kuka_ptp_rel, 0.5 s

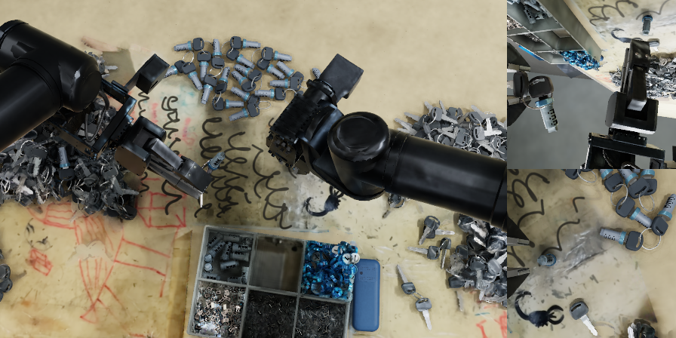R joints -70 -24 96 -87 -163 -9 -75, 446 -34 73, 0 1 -100, -55 -84 -1, 23. L joints -79 32 -108 -59 98 73 -72, 373 108 172, -46 -85 -25, 3 -29 96, 25. Camera 154 14 1073, 26 1 -96, 5 -100 0

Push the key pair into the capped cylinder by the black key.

R: PTP_REL {A1 1.26, A2 1.27, A3 1.53, A4 5.66, A5 1.05, A6 4.50, A7 3.13}
R: GRIP(23.6)
L: GRIP(0.0)
